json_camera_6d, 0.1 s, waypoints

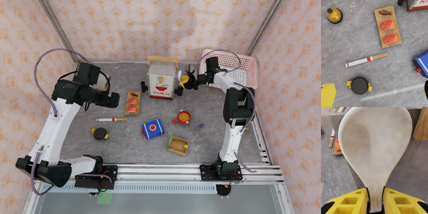R 117 -138 984, -91 6 40, 17 -84 52, 17. L -243 -37 777, 9 4 99, 98 18 -10, 93. Camera 939, 1 -50 -86
{"right": {"position": [0.117, -0.138, 0.984], "rotation": [-0.367, -0.544, -0.755, 0.168, -0.836, 0.522], "gripper": 0.017}, "left": {"position": [-0.243, -0.037, 0.777], "rotation": [0.183, -0.983, 0.026, 0.979, 0.180, -0.098], "gripper": 0.093}}

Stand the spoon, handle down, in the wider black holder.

{"right": {"position": [0.119, -0.128, 0.996], "rotation": [-0.378, -0.532, -0.758, 0.224, -0.847, 0.483], "gripper": 0.009}, "left": {"position": [-0.244, -0.037, 0.777], "rotation": [0.185, -0.982, 0.027, 0.978, 0.182, -0.099], "gripper": 0.093}}
